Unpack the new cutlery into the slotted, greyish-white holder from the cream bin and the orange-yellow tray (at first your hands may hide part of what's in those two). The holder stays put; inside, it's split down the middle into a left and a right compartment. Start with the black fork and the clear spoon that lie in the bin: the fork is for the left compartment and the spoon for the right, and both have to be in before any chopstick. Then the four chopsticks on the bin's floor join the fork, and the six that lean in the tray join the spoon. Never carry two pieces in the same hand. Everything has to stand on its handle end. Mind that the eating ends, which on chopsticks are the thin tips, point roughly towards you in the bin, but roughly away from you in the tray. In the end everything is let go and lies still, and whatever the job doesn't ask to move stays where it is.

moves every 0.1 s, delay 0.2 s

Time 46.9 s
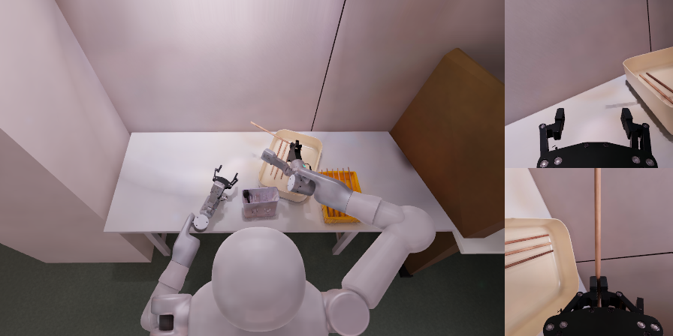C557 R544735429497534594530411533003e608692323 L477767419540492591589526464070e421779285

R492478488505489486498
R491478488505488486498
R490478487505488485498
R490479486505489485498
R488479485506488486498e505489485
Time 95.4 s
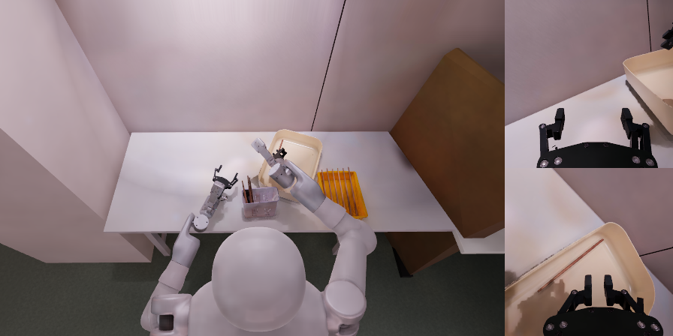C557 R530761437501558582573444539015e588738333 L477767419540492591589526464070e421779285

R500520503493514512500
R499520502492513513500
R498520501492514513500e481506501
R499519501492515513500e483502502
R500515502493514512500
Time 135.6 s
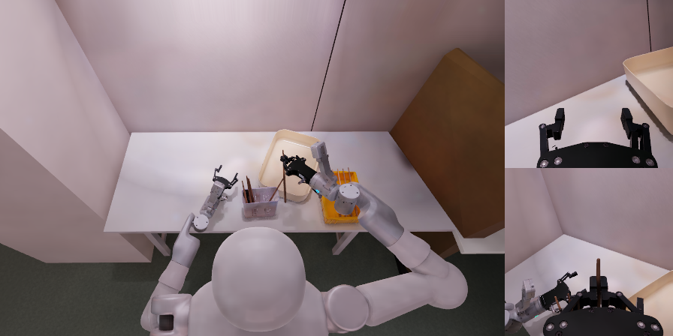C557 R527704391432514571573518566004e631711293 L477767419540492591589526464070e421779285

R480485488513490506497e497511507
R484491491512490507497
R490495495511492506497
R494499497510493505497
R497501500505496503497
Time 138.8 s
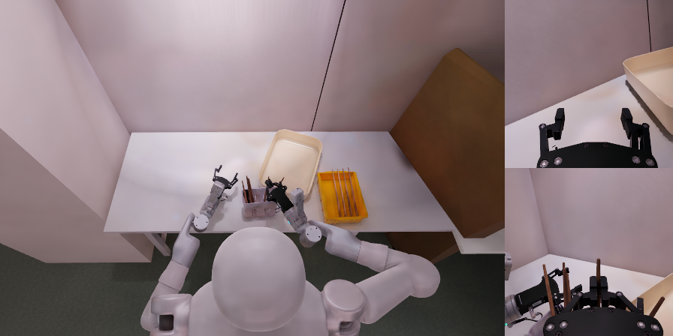C557 R517742389445487583582511556004e624732303 L477767419540492591589526464070e421779285

R499508500499504500497
R499508500499504500497
R499506500
R499503500
hold
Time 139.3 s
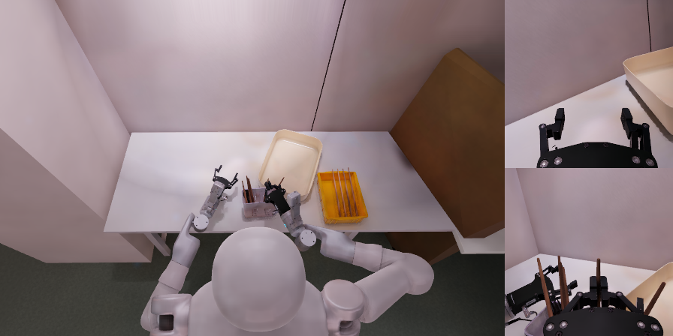C557 R517745389451488586586512550004e622735305 L477767419540492591589526464070e421779285

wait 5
R502500501500500500514
R504499501500500500512
R511496501500500500518
R517493501500500500511
R524487497505502502506
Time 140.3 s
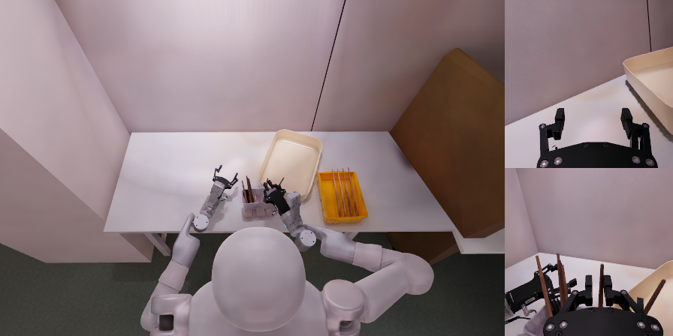C557 R517746389451489586586512550016e623735304 L477767419540492591589526464070e421779285

R529483492509503504500
R534493493508504503491
R537500497506505502491
R523503500503503500494
R522506505501504499500
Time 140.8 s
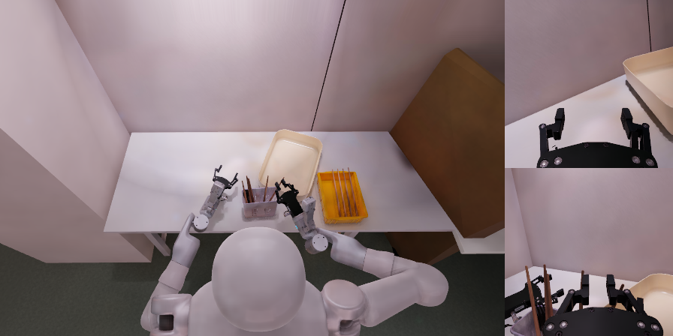C557 R531740386455477586587510548019e628731296 L477767419540492591589526464070e421779285

R529507510502505500500
R523506508501504500500
R520508511499505499500
R525510516499507498500
R523509514499506499500
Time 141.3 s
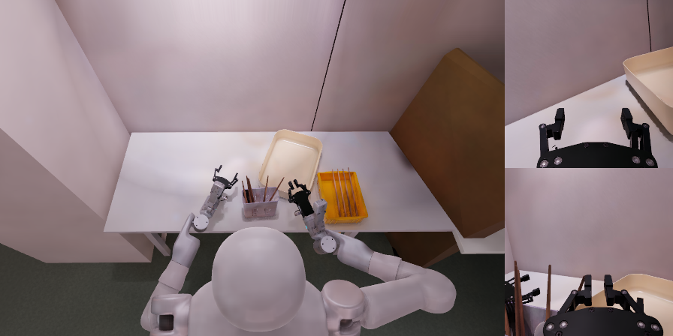C557 R543743390461476589591508542015e630728291 L477767419540492591589526464070e421779285

R522510515497506499500
R524512520495507498500
R520509517497506497500
R520507517496506497500
R523511522493507497500
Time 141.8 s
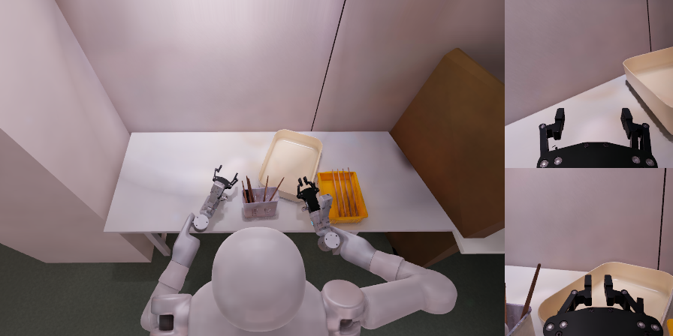C557 R555750398471482594595507530015e630728291 L477767419540492591589526464070e421779285

R518505517496505497500
R518506517495505497500e500501498
R522511521490507496500e500501499
R516508514493505498500
R515506513493504497500
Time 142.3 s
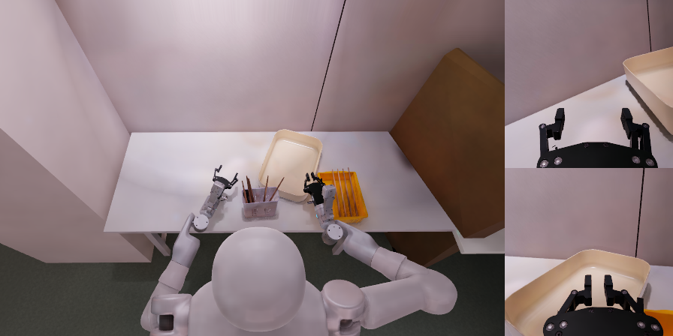C557 R564756406480496598598505520015e630727291 L477767419540492591589526464070e421779285

R521512518488506496500
R524507520487506495500
R524506518486505495500
R524505516485504496500
R524503514485503496500
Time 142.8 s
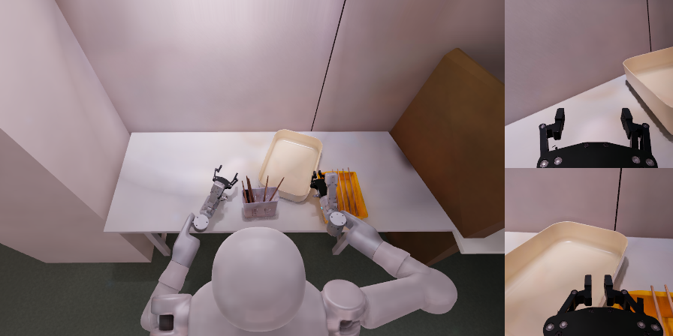C557 R574765413490520598600501510015e630726292 L477767419540492591589526464070e421779285

R524501512484503496500
R523501510484502497500
R520499509484501498500
R519499507483501499500
R510494506491500500500
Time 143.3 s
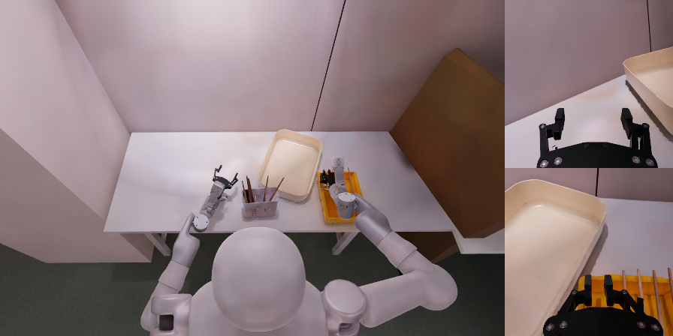C557 R588772417497555584600497506015e630723295 L477767419540492591589526464070e421779285

R508494505492500500500
R509500501487499500500
R508495504490500500500
R507494504491500500500
R506496502490499500500
